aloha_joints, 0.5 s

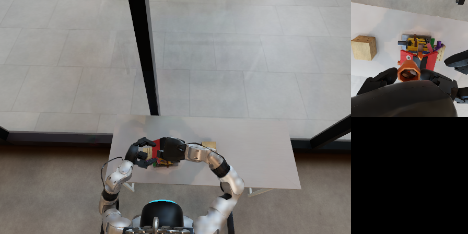R joints -73 -53 40 -2 -16 -37 35, 288 -28 278, 22 2 -98, -11 99 -1, 37, tips -21 64 130, -23 108 124, -51 43 53. L joints -29 28 3 -36 -53 71 23, 296 45 270, 11 -99 -1, 99 11 0, 51, tips 21 48 128, 19 104 127, 47 33 51. Camera 31 -30 1110, 45 -1 -89, 0 -100 2
[-0.500, 0.487, 0.049, -0.629, -0.930, 1.235, 0.406, 0.52, 0.021, 0.048, 0.128, 0.019, 0.104, 0.127, 0.047, 0.033, 0.051, -1.279, -0.930, 0.696, -0.044, -0.285, -0.648, 0.619, 0.37, -0.021, 0.064, 0.130, -0.023, 0.108, 0.124, -0.051, 0.043, 0.053]

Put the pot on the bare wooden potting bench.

[-0.520, 0.474, 0.030, -0.625, -0.931, 1.242, 0.419, 0.58, 0.021, 0.049, 0.128, 0.019, 0.103, 0.126, 0.047, 0.033, 0.051, -1.317, -0.813, 0.744, -0.034, -0.349, -0.532, 0.639, 0.00, -0.021, 0.064, 0.130, -0.023, 0.108, 0.124, -0.051, 0.043, 0.053]
